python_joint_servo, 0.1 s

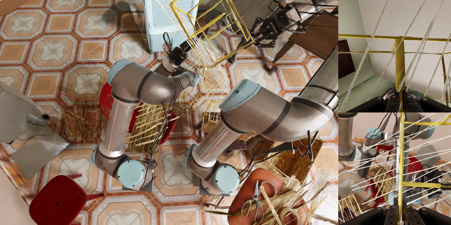R joints 56 -69 44 -26 -63 -3, 501 -233 950, -20 69 -70, 69 61 40, 8. L joints 64 -47 90 -279 -115 85, 573 -51 928, 26 -61 75, -69 42 59, 7. Camera -22 58 1471, 38 0 -93, 6 -100 2
right.servo_j([0.986, -1.212, 0.763, -0.450, -1.093, -0.060])
right.gripper.move(0.008)
left.servo_j([1.117, -0.821, 1.574, -4.870, -2.015, 1.492])
left.gripper.move(0.007)

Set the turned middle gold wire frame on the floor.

right.servo_j([0.995, -1.315, 0.817, -0.635, -1.172, -0.008])
right.gripper.move(0.000)
left.servo_j([1.023, -0.684, 1.409, -5.031, -1.872, 1.530])
left.gripper.move(0.000)
